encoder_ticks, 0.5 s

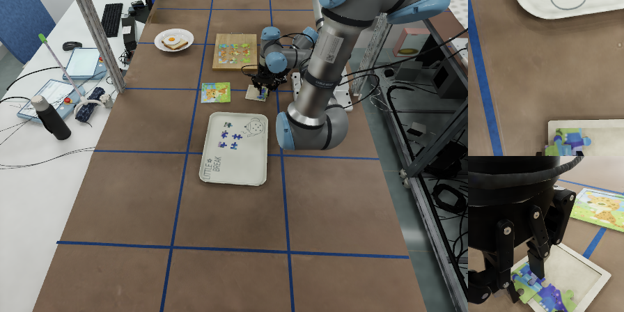R joints -5 -66 89 -36 46 46, 247 -23 18, 64 42 -64, 55 -84 0, 0. L joints -14 -129 -95 -91 -99 -160, 266 36 22, 1 0 -100, 98 -21 1, 37. Camera 375 1115 984, 3 -59 -81, -100 -3 -1
1992,1301,3059,1636,2567,2568,0,1891,579,969,1010,922,231,37

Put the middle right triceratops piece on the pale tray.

1992,1301,3059,1636,2567,2568,0,1893,579,975,1004,923,233,38
